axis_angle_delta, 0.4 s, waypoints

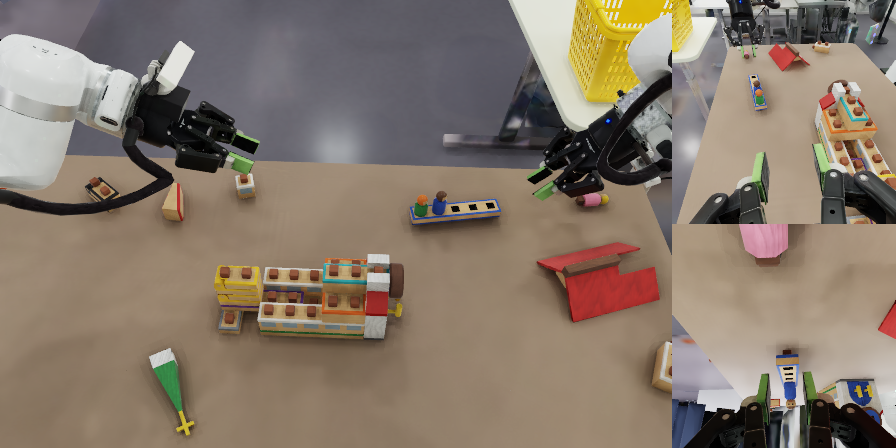R 679 -357 70, -10 64 -76, -99 -14 1, 34. L 603 127 196, -7 -91 -40, -99 1 16, 44. Camera 12 -32 778, 62 3 -78, 4 -100 0

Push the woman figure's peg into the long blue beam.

right position: 2.6 -13.7 -1.0; rotation: -0.99 -0.15 -0.02 10.1; gripper: 3.4
left position: 0.0 0.0 0.0; gripper: 4.4
